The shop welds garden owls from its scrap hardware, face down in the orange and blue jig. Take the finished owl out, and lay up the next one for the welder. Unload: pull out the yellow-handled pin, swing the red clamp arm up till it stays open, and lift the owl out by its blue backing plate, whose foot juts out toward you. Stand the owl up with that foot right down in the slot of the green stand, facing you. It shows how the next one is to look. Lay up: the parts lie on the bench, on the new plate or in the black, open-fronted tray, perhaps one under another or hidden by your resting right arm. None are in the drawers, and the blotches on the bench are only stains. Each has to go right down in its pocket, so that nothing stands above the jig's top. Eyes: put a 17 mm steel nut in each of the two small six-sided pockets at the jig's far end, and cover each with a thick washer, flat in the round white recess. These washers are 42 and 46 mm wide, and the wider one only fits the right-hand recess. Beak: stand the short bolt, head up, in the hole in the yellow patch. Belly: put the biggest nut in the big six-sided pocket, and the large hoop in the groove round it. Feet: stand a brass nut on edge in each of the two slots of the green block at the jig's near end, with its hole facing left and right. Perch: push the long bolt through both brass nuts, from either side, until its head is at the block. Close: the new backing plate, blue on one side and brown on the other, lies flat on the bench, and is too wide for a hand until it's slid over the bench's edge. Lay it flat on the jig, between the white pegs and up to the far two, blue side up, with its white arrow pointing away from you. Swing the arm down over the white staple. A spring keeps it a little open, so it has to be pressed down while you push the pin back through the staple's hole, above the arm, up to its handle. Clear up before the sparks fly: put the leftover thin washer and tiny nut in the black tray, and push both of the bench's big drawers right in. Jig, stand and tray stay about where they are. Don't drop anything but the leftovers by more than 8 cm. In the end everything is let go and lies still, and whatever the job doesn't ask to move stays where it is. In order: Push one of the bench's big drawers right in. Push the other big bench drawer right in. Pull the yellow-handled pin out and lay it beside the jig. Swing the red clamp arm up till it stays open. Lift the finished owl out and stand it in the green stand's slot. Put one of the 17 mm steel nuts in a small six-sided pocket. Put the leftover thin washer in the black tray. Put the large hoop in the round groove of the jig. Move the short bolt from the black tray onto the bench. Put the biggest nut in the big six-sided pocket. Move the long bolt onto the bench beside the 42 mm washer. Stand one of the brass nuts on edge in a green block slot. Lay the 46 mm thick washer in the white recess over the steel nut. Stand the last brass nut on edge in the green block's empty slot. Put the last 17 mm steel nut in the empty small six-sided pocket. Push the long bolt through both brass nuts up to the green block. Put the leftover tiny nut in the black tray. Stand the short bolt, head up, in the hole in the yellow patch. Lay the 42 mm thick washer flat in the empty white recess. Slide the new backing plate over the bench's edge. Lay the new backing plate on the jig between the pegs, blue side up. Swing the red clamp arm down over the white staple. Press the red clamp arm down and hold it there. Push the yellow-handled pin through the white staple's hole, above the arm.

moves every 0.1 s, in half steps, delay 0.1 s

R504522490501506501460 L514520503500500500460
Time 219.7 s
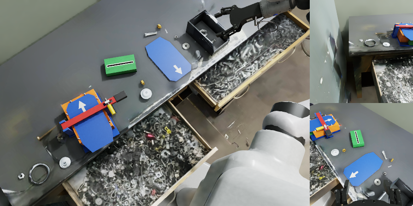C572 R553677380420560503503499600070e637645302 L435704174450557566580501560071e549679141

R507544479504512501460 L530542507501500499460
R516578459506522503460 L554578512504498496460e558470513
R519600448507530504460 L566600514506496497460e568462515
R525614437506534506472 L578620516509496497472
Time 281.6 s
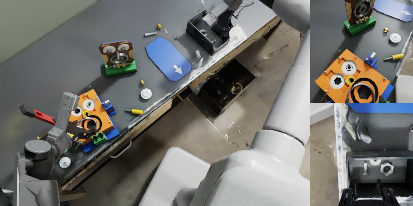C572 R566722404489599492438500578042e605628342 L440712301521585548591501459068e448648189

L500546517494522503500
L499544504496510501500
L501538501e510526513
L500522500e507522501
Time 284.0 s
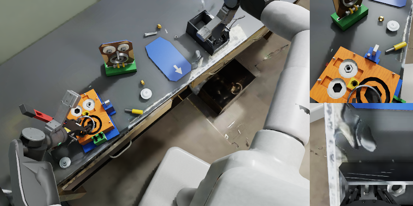C572 R564739402489599492437499577022e601637343 L435722303525587543587500450035e450649201

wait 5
R501500499500500500478 L500500500500500500535
R501500499500500500478 L500500500500500500535
R500500500500500500489 L500500500500500500524
R499498501500500500494 L500502497500500500521
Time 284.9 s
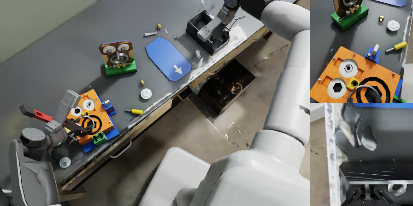C572 R564739402489599491437500577007e601638343 L435722303525587543587500450048e450649201

R499498501500500500494 L500502497500500500521
R499498501500500500494 L500502497500500500521
L500502497499500499521
L499502499499500499521
R500482500 L506496500500500500521
R500464500 L511492500500500500521
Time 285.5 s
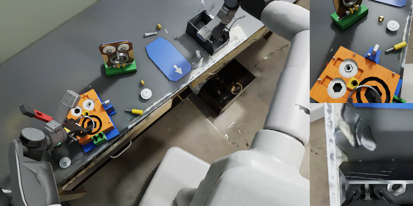C572 R564738402489599491437500577007e602635343 L435722303525587543587500450048e450649201

R501432501506518500494 L521492502500500500521
R501414501510534502494 L524494505500500500521
R510416493514546503494 L525494506501500499521
R510426485514556506494 L523494506501500499521
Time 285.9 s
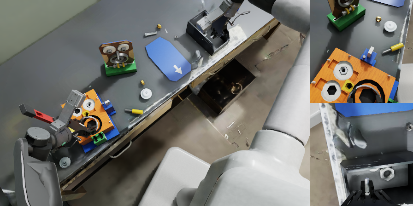C572 R562723403484599501457492590007e607622339 L439722303525587542587500450048e450649200

R507444468508560509494 L513494504503500500521
R493456459507560513494 L504494504503500500521
R479474445503558517494e526442458 L500494503501500499521
R465486436498558521494e526462461 L500494503500500500521
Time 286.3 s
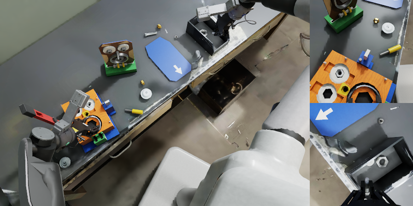C572 R560714395477596514503486599007e613607332 L441722303525587543587500450048e450649199

R465510433491558514494 L501494504500500500521
R457526436486560511494 L500494506500500500521
R455542449484558504494 L499494504503500500521
R461552460482556498494 L499496501503500500521
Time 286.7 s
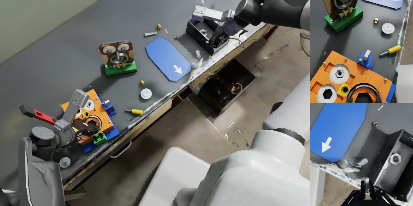C572 R553718384478596518548495587007e616608330 L441722304525587543587500450048e450649199

R471558476480552491494 L500498500500500500521
R483564488480550486494 L501500501500500500521
R487566498489530491494 L501500501500500500521
R492568500496512496494 L500500500500500500521
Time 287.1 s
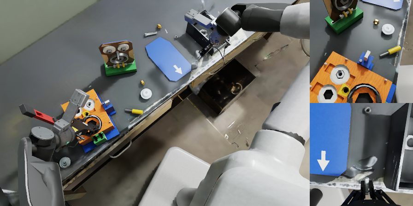C572 R549731381490599511574500567007e612619336 L441721304525587543587500450048e450649199

R501558499497506497494 L500500500500500500521
R503544497 L500500500500500500521
R503522500 L500500500500500500521
R503510497 L500500500500500500521
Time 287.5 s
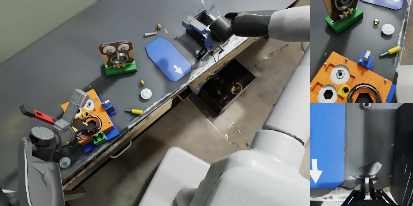C572 R549739381491599510576500565007e608624339 L441721304525587543587500450048e450649199

L500500500500500500521
L500500500500500500521
L500500500500500500521
L500500500500500500521
L500500500500500500521
L500500500500500500521
L500500500500500500521
R500500500500500500514 L500502500500500500521
R500500500500500500513 L501502501500500500521
R500500500500500500510 L501504501500500500521
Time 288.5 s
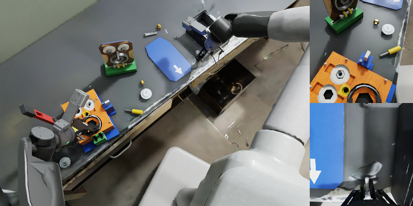C572 R549740381491599510576500565017e608624340 L441721304525587543587500450048e450649199

L501508501500500500521
R500474500 L500510500500500500521
R500448500 L501510499500500500521
R500412511508480500500 L501508499500500500521
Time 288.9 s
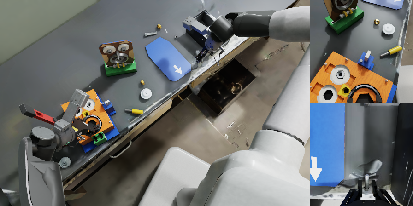C572 R550735380492599510576500565019e610621338 L441722304525587543587500450048e450650199

R501394516517458500500 L501504499500500500521
R502402528520448503500 L500504500500500500521
R505420534521446504500 L499502499500500500521
R505440551517442506500e504452479 L500502497500500500521
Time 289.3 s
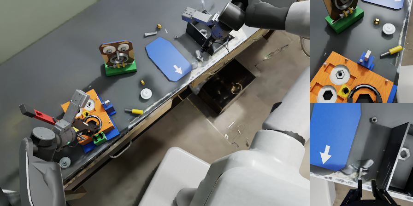C572 R550717386485597519548491587019e614613333 L441723304525587544587500451048e450650199

R502454562514438506500e490468496 L501502499500500500521
R510482574507440496500 L500502500500500500521
R509502575497438489500 L500500500500500500521
R508520568495440483500 L500500500500500500521
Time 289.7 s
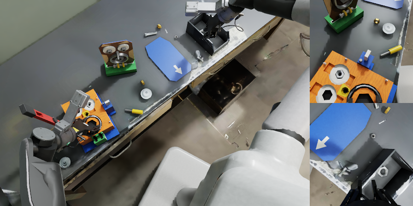C572 R550712399478597513500487599019e611613335 L441723304525587544587500450048e450650199

R509528561495444480500 L500500500500500500521
R507530547495448480500 L500500500500500500521
R504530544495452483500 L500500500500500500521
R498526535496456487500 L500500500500500500521
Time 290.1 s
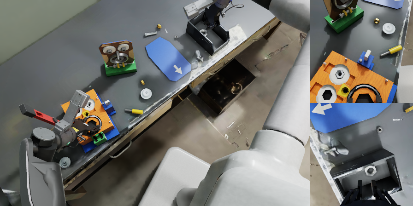C572 R556717410494600503458494590019e603629342 L441723304525587544587500450048e450650199

R490520530496462490500 L500500500500500500521
R488512522499474493500 L500500500500500500521
R488500522501482496500 L500500500500500500521
R494496514501490499500 L500500500500500500521
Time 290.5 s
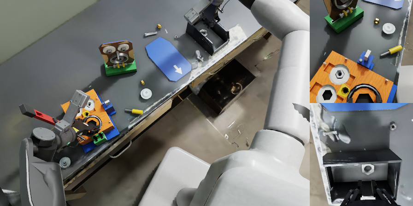C572 R556722414500600500439500579019e595640345 L441723304525587544587500450048e450650199

R496494507 L500500500500500500521
R497496503 L500500500500500500521
L500500500500500500521
L500500500500500500521
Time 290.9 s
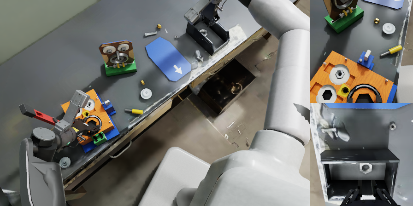C572 R555721415501600501438500578019e593640346 L441723304525587544587500450048e450650199

L500500500500500500488
L500500500500500500488
L500500500500500500490
hold
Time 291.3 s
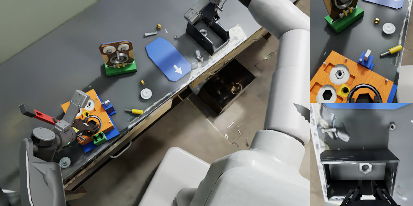C572 R555721415501600501438500578019e593639346 L441723304525587544587500450038e450650199

hold
hold
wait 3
R500522500499498501528 L500480500
R500544500499498501528 L500462500
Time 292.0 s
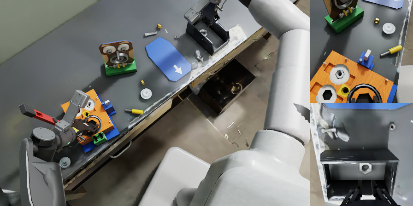C572 R555722415499600501437499578028e592640346 L442723303525587543587500450038e450649198

R501558496499496499518 L494436497504496499500
R501560496 L489424491507494499500
R501550496 L472420466513486499500
R501542496 L461418446517480497500
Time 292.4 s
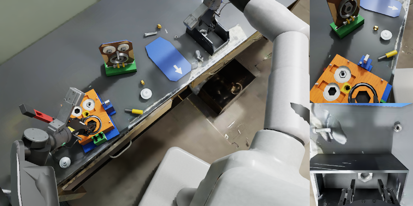C572 R555733415500600501436499577046e589644346 L440709301524584549589501455038e448647189

R500536497 L444426417520472495500
R501532496 L440434405524468493500e517526363
R501520496 L433446392526462495500e536536356
R501508499 L435454390527460493500
